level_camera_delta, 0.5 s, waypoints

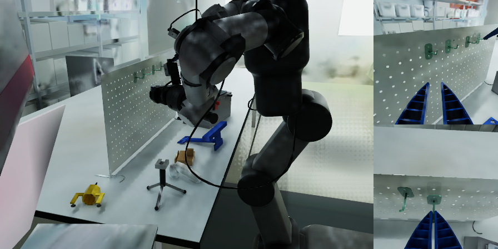R -86 241 1455, -74 64 23, 25 -6 97, 3. L -117 277 1150, -55 1 84, 84 0 55, 18. Camera 575, 0 34 94, 100 0 0

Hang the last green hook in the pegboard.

R489501503500499501497 L500500500500500500501
